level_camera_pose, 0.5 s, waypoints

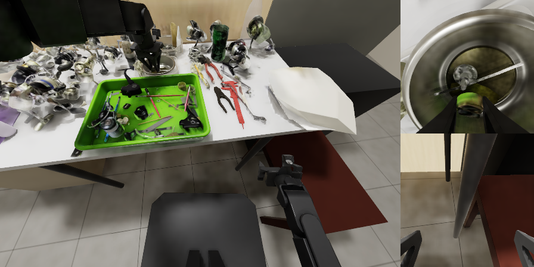R 304 517 161, 12 55 83, 99 -15 -4, 99. L -191 322 508, 1 100 4, 97 0 -24, 28. Base. Camera 356, 0 86 51, 100 -1 0
R576629290512555583599485496099 L452580377501600504597500476028 B500500500

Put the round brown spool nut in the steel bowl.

L453581377501600504597500476022
